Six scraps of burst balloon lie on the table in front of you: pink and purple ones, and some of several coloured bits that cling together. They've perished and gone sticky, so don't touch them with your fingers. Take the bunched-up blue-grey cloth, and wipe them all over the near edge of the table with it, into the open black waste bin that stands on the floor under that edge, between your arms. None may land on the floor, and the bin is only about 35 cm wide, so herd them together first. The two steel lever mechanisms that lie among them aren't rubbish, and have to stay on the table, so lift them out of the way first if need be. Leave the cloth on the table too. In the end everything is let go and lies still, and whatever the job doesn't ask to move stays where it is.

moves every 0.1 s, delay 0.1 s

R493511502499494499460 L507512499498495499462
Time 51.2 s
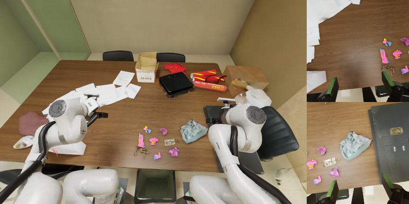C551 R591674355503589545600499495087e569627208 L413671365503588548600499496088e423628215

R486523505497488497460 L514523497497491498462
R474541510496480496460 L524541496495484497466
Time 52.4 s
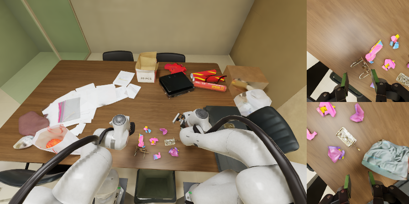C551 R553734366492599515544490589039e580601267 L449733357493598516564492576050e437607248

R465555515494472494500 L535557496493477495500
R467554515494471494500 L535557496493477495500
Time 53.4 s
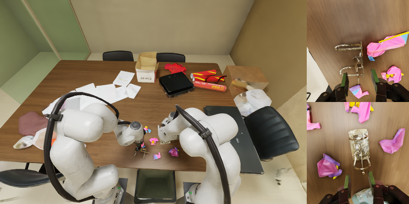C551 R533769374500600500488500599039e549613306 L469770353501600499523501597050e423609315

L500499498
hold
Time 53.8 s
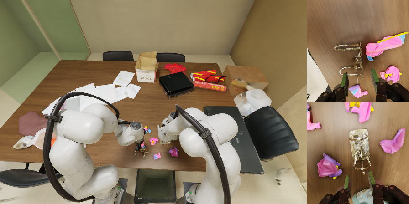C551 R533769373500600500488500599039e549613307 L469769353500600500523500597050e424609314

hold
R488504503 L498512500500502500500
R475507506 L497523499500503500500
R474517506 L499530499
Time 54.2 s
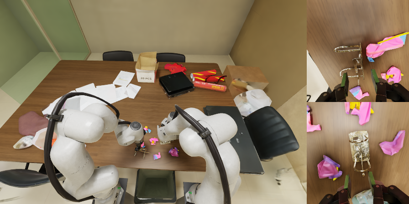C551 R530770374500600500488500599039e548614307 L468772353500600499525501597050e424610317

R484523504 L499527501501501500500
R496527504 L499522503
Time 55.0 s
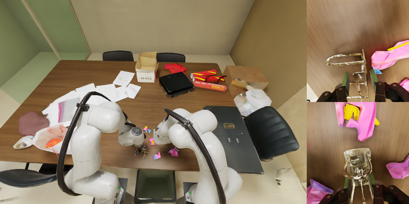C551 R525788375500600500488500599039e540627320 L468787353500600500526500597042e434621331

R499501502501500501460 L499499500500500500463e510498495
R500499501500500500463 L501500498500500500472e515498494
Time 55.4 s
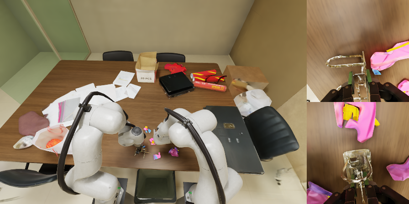C551 R525789375499600500488500599015e541627321 L468787353499600500526500597028e437621330

R500499501500500500488 L497500502
R500499501500500500488
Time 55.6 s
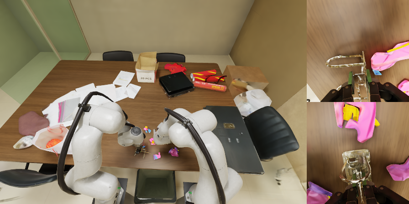C551 R525789375499600500488500599012e541627321 L467787353500600500526500597028e436621330

R500499500500500500488 L502500500
hold
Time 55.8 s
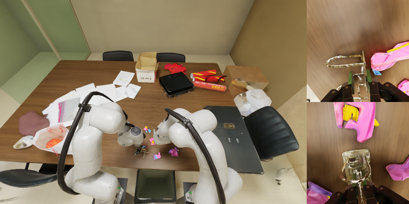C551 R524789375499600500488500599012e541627321 L468787353500600500526500597028e437621330

hold
hold
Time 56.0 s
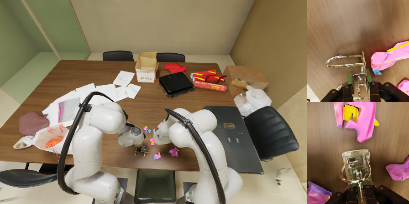C551 R524789375499600500488500599012e541627321 L468787353500600500526500597028e437621330

R500483500 L500484500
R500467500 L500468500
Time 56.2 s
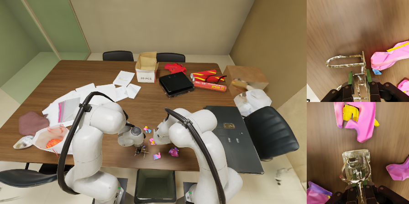C551 R525788376499600500488500599012e541626320 L468786353501600500526500597028e436620328

R505449497 L492450500
R512446494 L487445499
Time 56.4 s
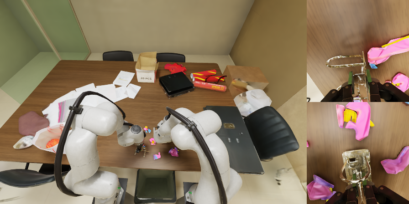C551 R524780376499600500488500599012e544621315 L468778354501600500526499597028e431614322

R534467486500496499490 L469464500499505501490
R550489479500492499490 L452482501499510501490e493484463
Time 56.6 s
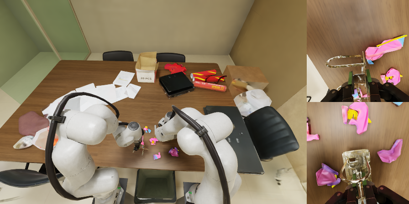C551 R528769374499600500487500599012e549614308 L464768354500600501527499596028e427607311

R564507475500492499490 L437499505499510499490
R563507477501492500490 L437506506500511499490
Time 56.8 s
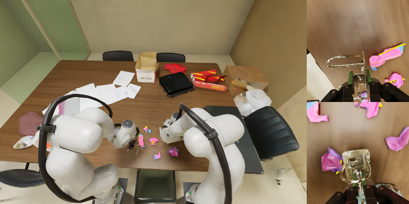C551 R541768369500600499481501598012e554611305 L452766355499600500535500594028e425605304

R561505476501492501490 L437508507500511499490
R562506476501492501490 L436507507500511500490
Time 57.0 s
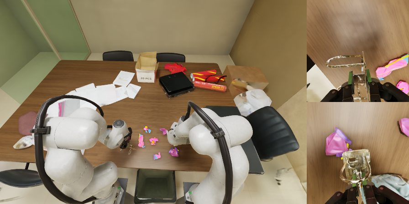C551 R554770364500600500475500597012e560609305 L439767356500600500542500591028e420605304

R562507476501492501490 L436508507500511500490
R561507477500493500490 L436508508500511500490
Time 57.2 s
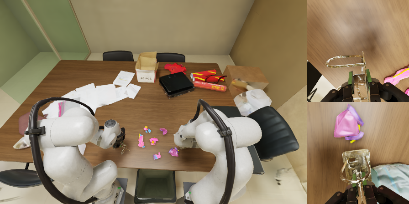C551 R568771358500600500470500595012e566608305 L425769357500600500550500587028e414606306

R559508477500492500490 L440510508500511499490
R555510480501492500490 L443511507500511500490
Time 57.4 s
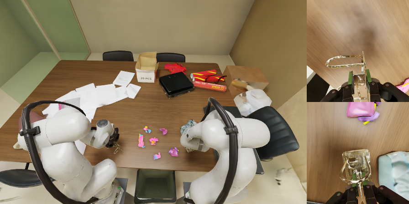C551 R581773353500600499465500594012e572608305 L411770359500600500557500582028e407607307

R541515485501495500490 L461515505500508500490
R527520490500497500490 L476518505500504500490
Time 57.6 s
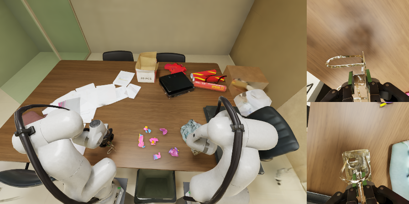C551 R592775349500600500460500592012e578609307 L400773360500600499562500578028e401610309

R509523499 L491522503
R505525501 L494523503e498517529
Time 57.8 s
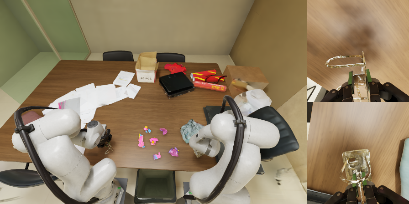C551 R597779347500600499458500591012e583612311 L396777360501600499564500577028e396613313

R502522502 L499520502e504515527
R500517502 L500515502
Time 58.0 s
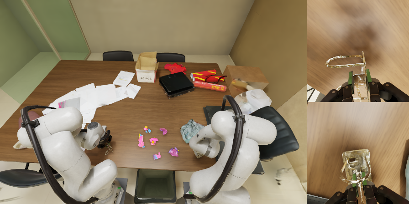C551 R598784346500600499458501591012e586616316 L395782360501600499564500576028e396616318

R500510503 L499509501
R499507502 L499507501
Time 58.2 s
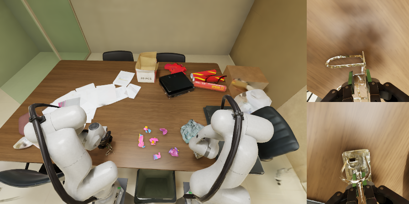C551 R598787347500600499458500591012e587619319 L395785360500600499564501576028e397619322

R500504501501500500528 L501503501501500500523
R500502501501500500528 L501500502501500500523
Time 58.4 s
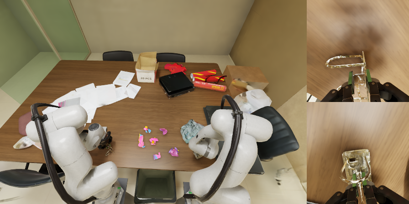C551 R598788347500600499458500591012e588620320 L395786360500600499565500576028e397620324

R500500501501500500528 L500499501500500500523
R499500501500500500519 L499499500500500500515
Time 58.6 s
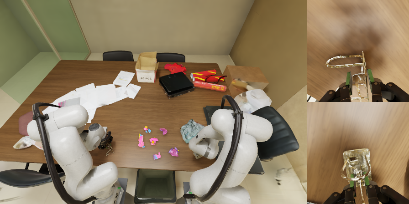C551 R598788347500600500458500591024e588620320 L395786361500600500565500576040e397620324

R499500501500500500510 L500499501500500500506
hold
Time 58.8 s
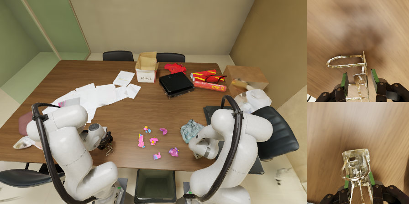C551 R597788347500600500458500591039e588620320 L395786361500600500564500576051e397620324

hold
hold
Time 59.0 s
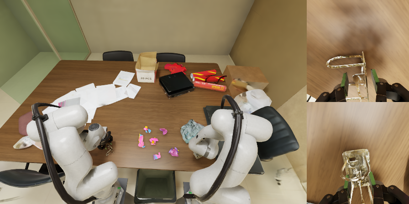C551 R597788347500600500458500591040e588620320 L395786361500600500565500576050e397620324

hold
hold
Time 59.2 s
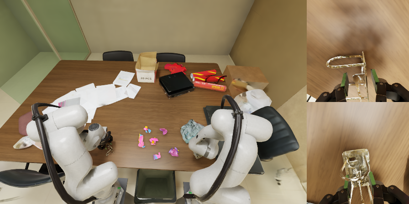C551 R597788347500600500458500591040e588620320 L395786361500600500564500576050e397620324

hold
R500484500 L500483500
R500468500 L500467500
